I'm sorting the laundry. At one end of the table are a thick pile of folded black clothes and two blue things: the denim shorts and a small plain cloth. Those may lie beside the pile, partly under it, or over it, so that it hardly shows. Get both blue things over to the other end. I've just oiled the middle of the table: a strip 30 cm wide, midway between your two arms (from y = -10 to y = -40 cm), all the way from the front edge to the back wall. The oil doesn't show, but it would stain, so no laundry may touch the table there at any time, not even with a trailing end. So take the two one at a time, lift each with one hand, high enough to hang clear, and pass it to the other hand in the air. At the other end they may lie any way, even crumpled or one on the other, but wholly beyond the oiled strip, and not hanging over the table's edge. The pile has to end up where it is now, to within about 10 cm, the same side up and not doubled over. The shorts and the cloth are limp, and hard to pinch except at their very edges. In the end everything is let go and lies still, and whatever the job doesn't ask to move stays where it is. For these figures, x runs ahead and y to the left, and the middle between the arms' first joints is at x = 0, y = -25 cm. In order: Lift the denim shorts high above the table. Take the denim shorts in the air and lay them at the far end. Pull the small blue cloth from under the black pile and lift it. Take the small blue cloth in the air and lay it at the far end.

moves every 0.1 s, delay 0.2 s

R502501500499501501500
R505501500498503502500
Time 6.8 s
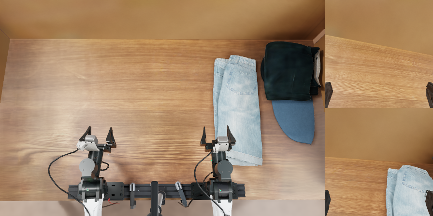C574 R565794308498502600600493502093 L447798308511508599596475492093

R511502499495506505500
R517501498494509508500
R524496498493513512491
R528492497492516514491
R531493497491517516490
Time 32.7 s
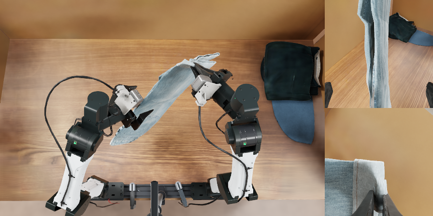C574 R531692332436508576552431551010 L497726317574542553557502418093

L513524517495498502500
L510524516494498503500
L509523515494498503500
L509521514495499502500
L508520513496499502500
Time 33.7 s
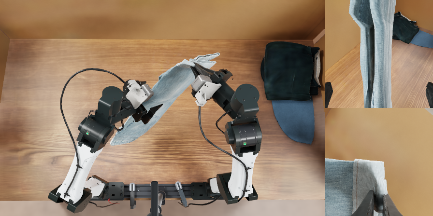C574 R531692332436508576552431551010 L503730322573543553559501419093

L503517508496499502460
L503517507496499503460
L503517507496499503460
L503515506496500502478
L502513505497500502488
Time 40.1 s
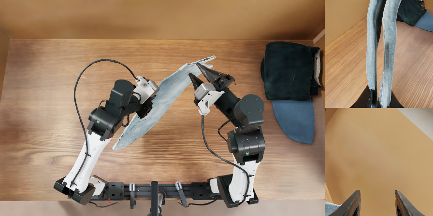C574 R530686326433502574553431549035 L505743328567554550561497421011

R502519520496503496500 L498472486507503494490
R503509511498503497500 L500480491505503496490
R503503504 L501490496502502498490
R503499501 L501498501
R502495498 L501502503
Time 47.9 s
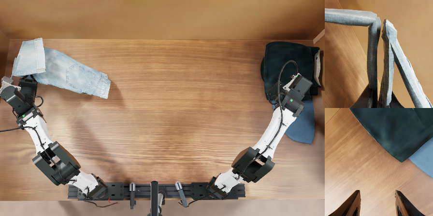C574 R632790342517586549569525432035 L370790363484537592536416540011

R529522487493516505500 L487546495500497488491
R529521487493515504500 L487546495501497488491
R530519487494516504500 L487548494500497488491
R530519486494516503500 L487549494500497488491
R529518486494515503500 L488548493500496488491
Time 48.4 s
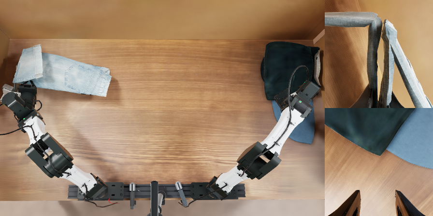C574 R640798336517591538553524419035 L364804363484537592526412540011

R529519484493516504500 L488552492499496487491
R529520482493517504500 L487554491498496487491
R527518484494515503500 L488548492498496488491
R528520481493516503500 L488541493499496490491
R530521478492517503500 L484538492500495491491
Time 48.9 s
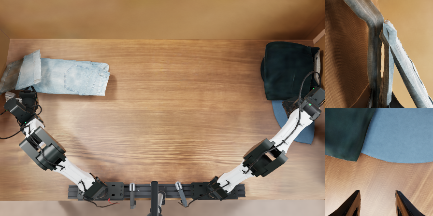C574 R650807327517595526531520407035 L360822363488537592515409539011

R526518482493515503500 L482534491499494492491
R526519479493516503500 L479531489498492492491
R526519478492517503500 L475523489498491494491
R523516481493514502500 L472515489498490497491
R525519478492515502500 L472510490498490499491
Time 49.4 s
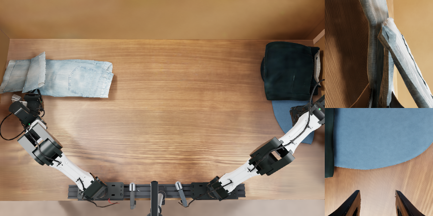C574 R658813318514598516511514402035 L362831363493538592508408538011

R525520475492516503500 L471506490498490501491
R522517479493514502500 L471505490498490501491
R523522479493513502500 L472505490498490501491
R521523482493512502500 L471505490498490501491
R520524484494510502500 L471505490498490501491
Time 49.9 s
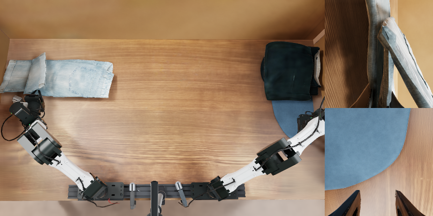C574 R665820308510599505488506401035 L363832363494538592506408538011

R517524486494508501500 L471505490498490502491
R515521490495506500500 L471505490498490502491
R513518494496504500500 L472505490498490502491
R512516496496503499500 L472505490498490502491
R511514496497502499500 L471505490498490502491
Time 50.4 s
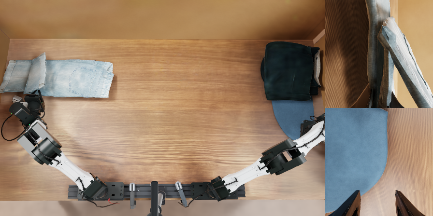C574 R669827303506600500479502402035 L363832363494538592506408538011

R510511497497501499500 L472505490498490502491
R511511499 L472505490498490502491
R511512500498500498500 L472505491498490502491
R510514500498499498500 L472505491498490502491
R510514499498499498500 L472504490498490502491
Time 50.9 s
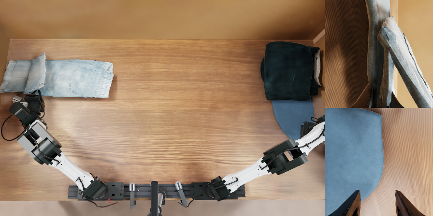C574 R671830302506600499476501403035 L362832363495538592506408538011

R507514498497499499500 L472504490498490502491
R505514497497499500500 L472504491498490502491
R504513498497499500500 L472504490498490502491
R504512498497499500500 L472504491498489502491
R504512498496499500500 L472504491498489502491
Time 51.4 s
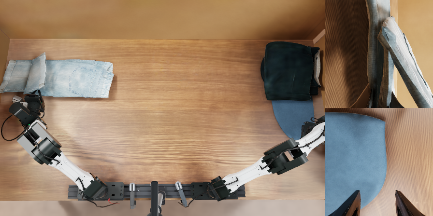C574 R672831303507600500476502403035 L362833363495538593505408538011

R504512498497499500500 L472504490498489502491
R504509498 L472504490498490503491
R504502500 L472504490498490503491
R503498500 L472504491498489503491
R503497501 L472503490498489503491
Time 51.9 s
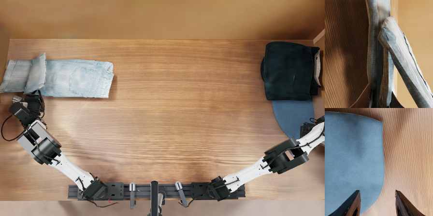C574 R672835302506600498476499403035 L362833363496538593505408538011

R502497501 L472503491498489503491
R502498501 L472504490498489503491
L472504490498489503491
L472504490498489503491
L487503494498493502491
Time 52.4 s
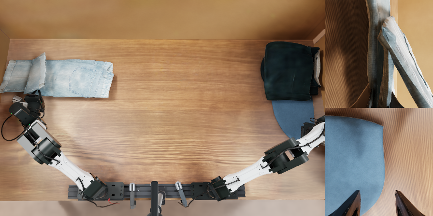C574 R673834302507600497477499403035 L362833363496537593505407538011

L502503497499497501491
L513503500500500500491
L512504499499499500523
L511504499498500499523
L509503499498500499516
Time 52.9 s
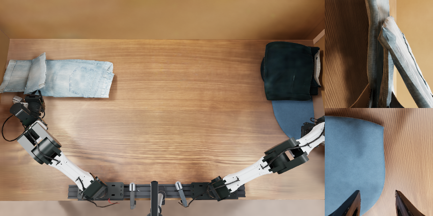C574 R673834302507600498477499403035 L362833362494537593506407537024

L510502500
L510502500
L510502500
L510500500
L509498501
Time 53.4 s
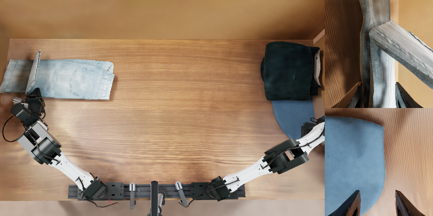C574 R673834302507600498477499403035 L362834361492538592505408538032

L508495494
L507492487
L505489474
L503487464502502501500
L499488466503501502500
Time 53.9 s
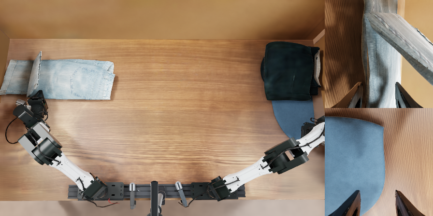C574 R673834302507600498477499403035 L367835357494540591503409540033

L497484465503501502500
L500482463502502502500
L500483470502502502500
L499471474502502502500
L501462476
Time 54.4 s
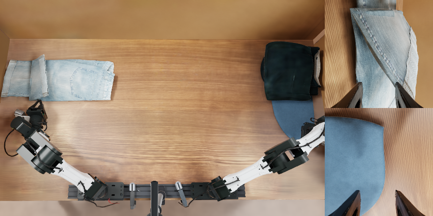C574 R673834302507600498477499403035 L367829343493539592503408539033

L501458479502502502500
L497459484503502504500
L499479490
L499495494
L497500496
